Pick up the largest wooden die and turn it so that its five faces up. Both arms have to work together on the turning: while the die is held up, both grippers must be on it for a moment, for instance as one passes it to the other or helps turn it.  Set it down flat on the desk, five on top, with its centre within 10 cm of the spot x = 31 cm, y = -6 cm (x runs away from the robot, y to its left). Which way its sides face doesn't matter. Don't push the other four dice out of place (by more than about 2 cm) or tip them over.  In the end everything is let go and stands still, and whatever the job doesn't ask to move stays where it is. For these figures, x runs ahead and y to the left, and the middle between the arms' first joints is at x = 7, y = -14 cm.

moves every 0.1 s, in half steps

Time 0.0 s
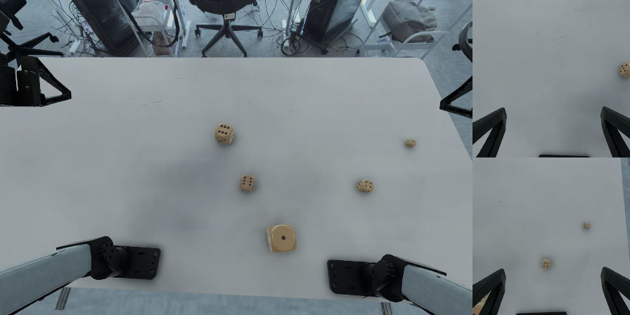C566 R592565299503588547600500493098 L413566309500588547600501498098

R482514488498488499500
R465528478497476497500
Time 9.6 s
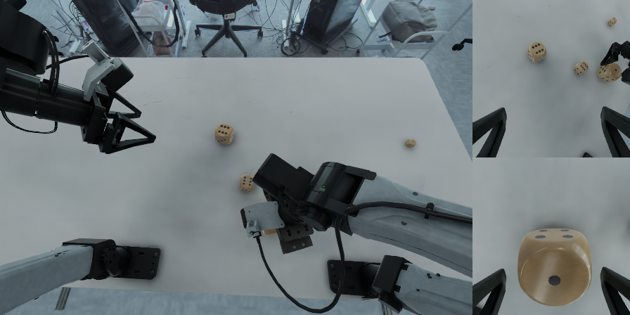C566 R521630262484599493476503597097 L452583304563576518556472422098

R485536504502500508500
R490520503502500508500
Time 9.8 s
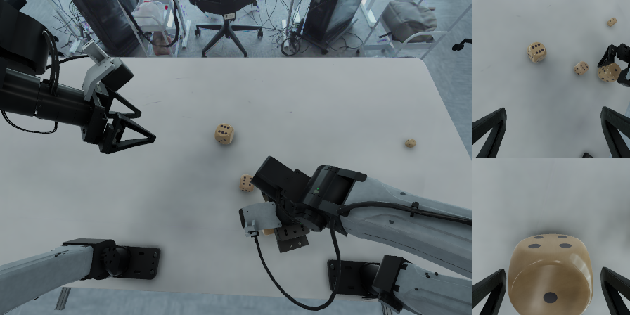C566 R520632263483598494476502597097 L452583304563576518556472422098

R494512500
R498512494
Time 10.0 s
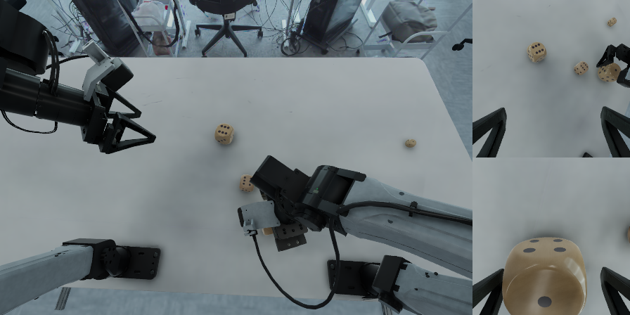C566 R519632263482598495476501597097 L452583304563576518556472422098

R502512493
R506512490
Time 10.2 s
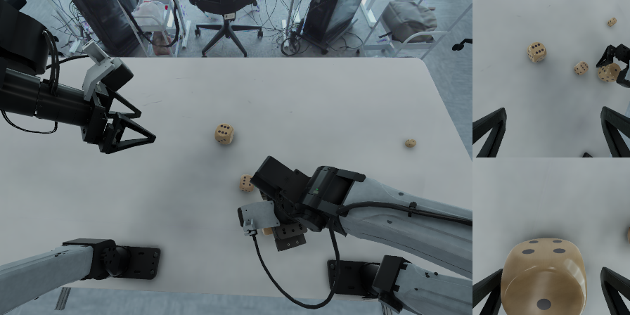C566 R519632263481598495476501597097 L452583304563576518556472422098

R504510493
R501504496
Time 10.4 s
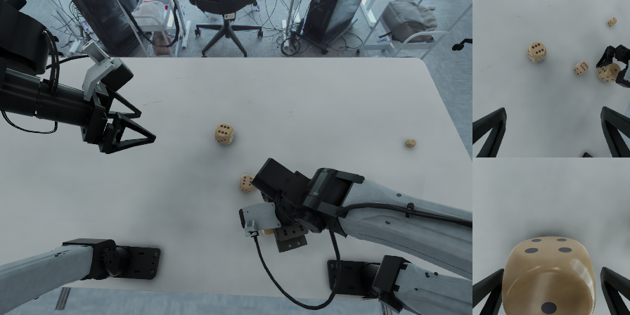C566 R520633263482598494476501597097 L452583304563576518556472422098

hold
hold
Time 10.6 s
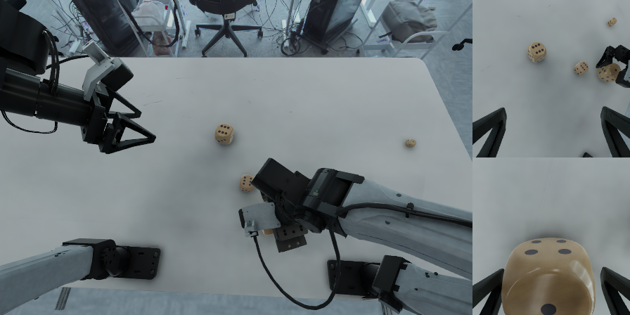C566 R519633263481598494476501597097 L452583304563576518556472422098

hold
hold
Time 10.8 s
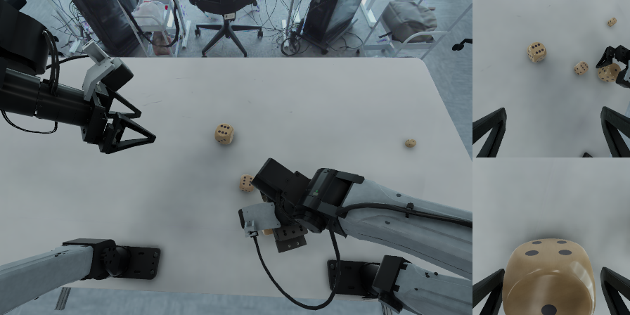C566 R519633263481598494476501597097 L452583304563576518556472422098

hold
hold
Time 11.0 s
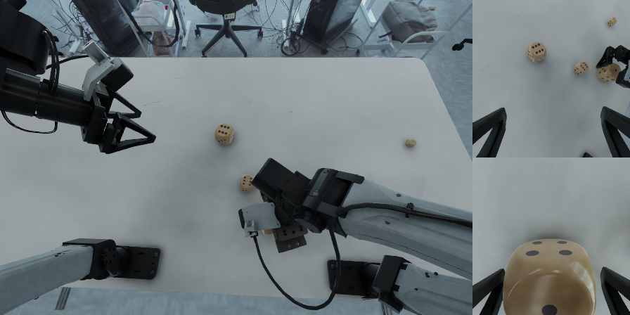C566 R519633262481598494476502597097 L452583304563576518556472422098

R502500499500500500460
R502500499500500500460
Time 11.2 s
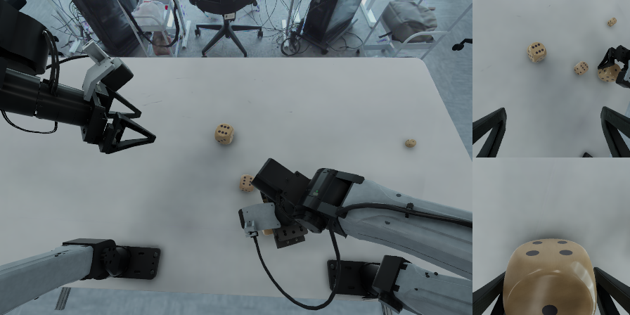C566 R519633262481598494476502597070 L452583304563576518556472422098

R500498500500500500460
R500498500500500500460
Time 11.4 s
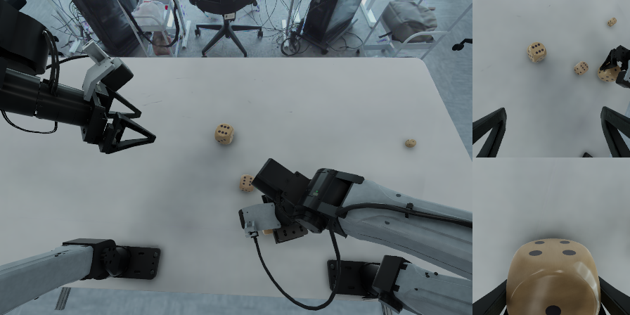C566 R519633262481598493476502597060 L452583304563576518556472422098

R500498500500500500460
R500498500500500500460
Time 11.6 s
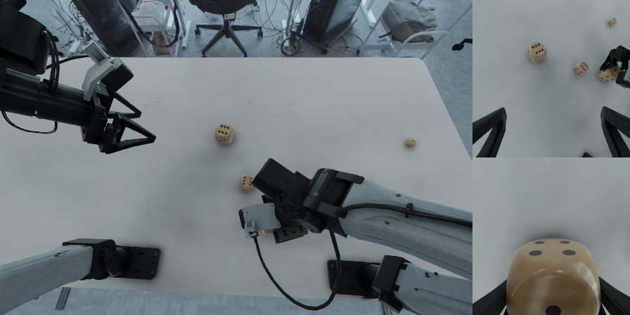C566 R519633262481598493476502597060 L452583304563576518556472422098

R499478502505498505490 L510504497501508498500
R497460505508494508490 L522508496505516495500
R491434513523482523490 L542512493507530488500
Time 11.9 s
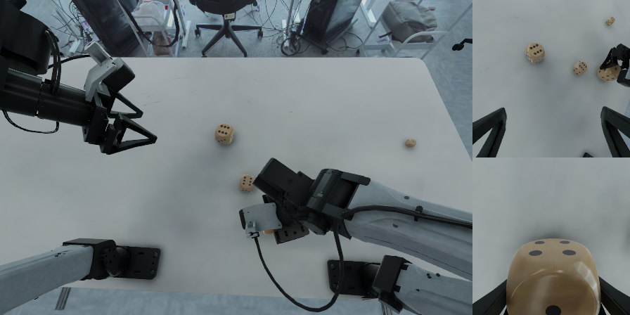C566 R519631262479598495475499597060 L454583304564575516553472420098

R485418521537472536490 L558518490509542481500
R474412532548462545490 L566526490508550475500
